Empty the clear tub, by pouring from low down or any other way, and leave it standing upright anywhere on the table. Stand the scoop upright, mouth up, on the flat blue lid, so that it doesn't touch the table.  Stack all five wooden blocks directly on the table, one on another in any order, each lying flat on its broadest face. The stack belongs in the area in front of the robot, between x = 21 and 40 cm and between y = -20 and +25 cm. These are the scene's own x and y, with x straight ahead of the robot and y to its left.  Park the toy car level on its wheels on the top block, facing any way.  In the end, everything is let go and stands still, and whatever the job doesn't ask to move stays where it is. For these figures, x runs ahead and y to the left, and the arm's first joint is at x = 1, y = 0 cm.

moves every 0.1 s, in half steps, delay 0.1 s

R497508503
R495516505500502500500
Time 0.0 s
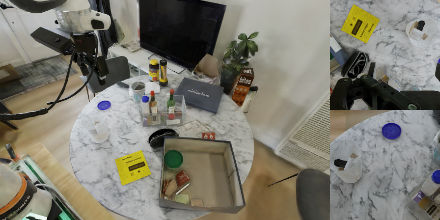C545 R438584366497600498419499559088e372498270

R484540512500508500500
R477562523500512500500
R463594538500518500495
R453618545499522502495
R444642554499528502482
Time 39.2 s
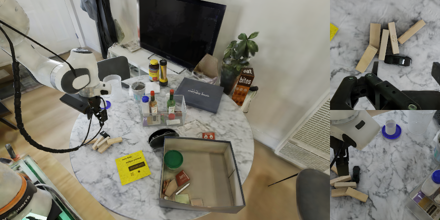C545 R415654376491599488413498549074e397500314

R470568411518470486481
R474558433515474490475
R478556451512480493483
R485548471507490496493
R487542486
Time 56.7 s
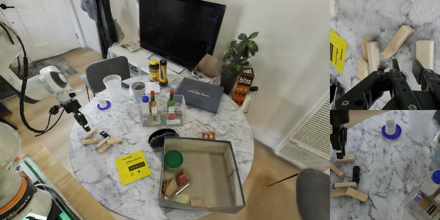C545 R402673382538582457441558556027e374519345

R588484463527530546509
R588484465529530547500
R587484469529528545508
R584486471530528543500
R575488474529526541508
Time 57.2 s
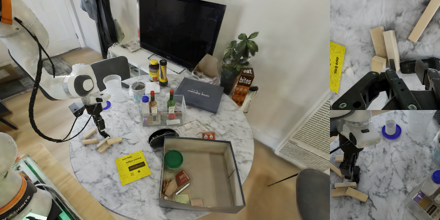C545 R420672378509593465441534574038e391513340

R565492480528524536500
R554496485523518531508
R542502488520516526505
R530506496516512519505
R522510502514510516500
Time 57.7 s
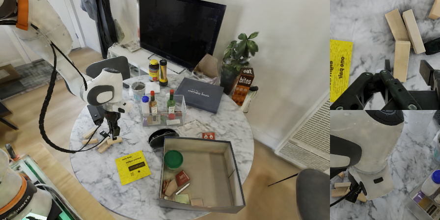C545 R435673373483596479449510586049e405513336

R511514505510506511500
R502518507507502506500
R498518508
R496516509
R496512507
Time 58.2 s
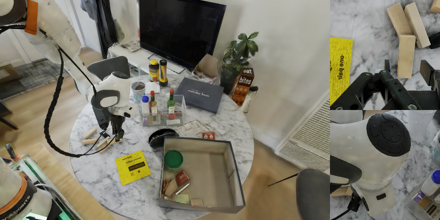C545 R437675373479596482451505587050e409514336

R498508506
R501504504
R500502506
R500502506
hold
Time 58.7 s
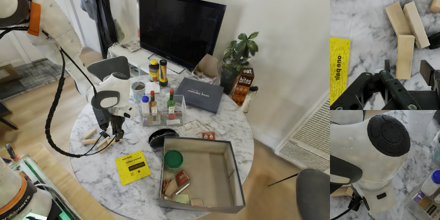C545 R436676373479596483451505587050e410514336

hold
hold
hold
hold
hold
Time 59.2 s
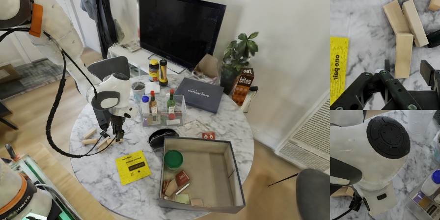C545 R437676374478596484451504587050e411515336

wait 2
R499504498
R499508498
R499518498
R499528498
R498528499
R500526500499502502500
R503518503
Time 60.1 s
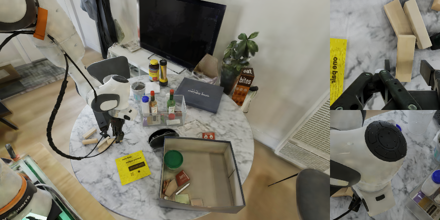C545 R436679373479596483451504587050e411516338

R505510505
R504504507
R504500507
R502500507
R503500505
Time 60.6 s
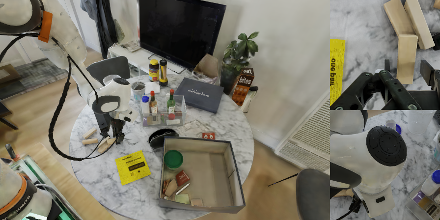C545 R436681373478596483451504587050e412518339

R501500502500500500460
R500500500500500500460
R498500499500500500460
R498500499500500500463
R499500498500500500473
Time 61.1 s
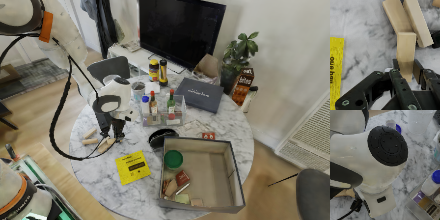C545 R437681374478596484451504587023e412518339

R499500498500500500477
R499500498500500500477
R499494498500500500477
R499490498
R498482499
R496472499
R484464504502494499490
R471456509503490497490
R445450512506482493490
R424448515509476490490
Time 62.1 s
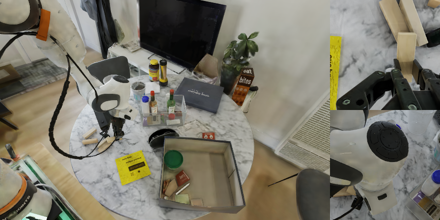C545 R434678376479597485449502586023e410516338

R399454523512468485490
R383460527515462481490
R372470530518460480490
R368476531520460478490
R381484527518464480490
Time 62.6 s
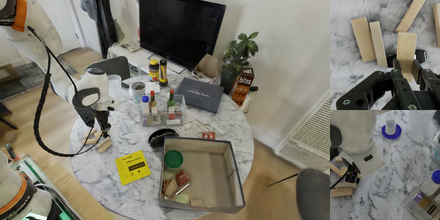C545 R414674384490599491431499572023e400512336

R397490522517468482490
R423496517514474485490
R445502512511480489490
R472508505506488491490
R489516501504494493490
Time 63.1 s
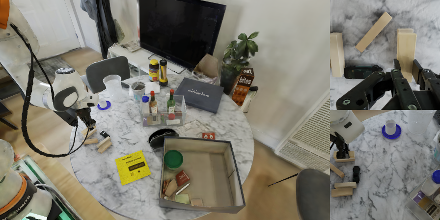C545 R398674389497600499420498560023e392511337

R501520498502498494490
R505522497502500494490
R504518499
R504514501
R503508503
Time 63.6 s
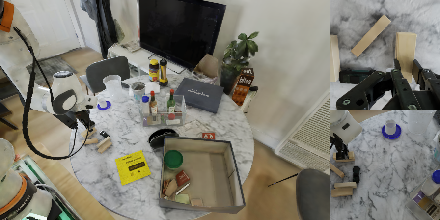C545 R397678388498600499419499558023e391513340

R503504505
R502502507
R500500506
R501500504
hold
